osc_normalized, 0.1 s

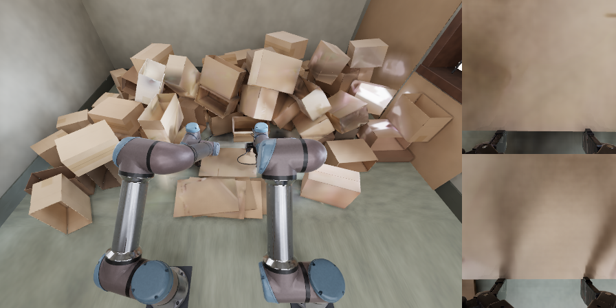R 714 -152 36, 0 -1 -100, 100 -6 0, 87. L 734 245 32, 0 1 -100, -100 5 0, 88. Camera -100 6 1046, 66 2 -75, -1 -100 -3

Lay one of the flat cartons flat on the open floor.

[0.029, -0.020, -0.001, 0.000, 0.000, 0.000, -0.99, 0.029, -0.020, 0.001, 0.000, 0.000, 0.000, -1.00]
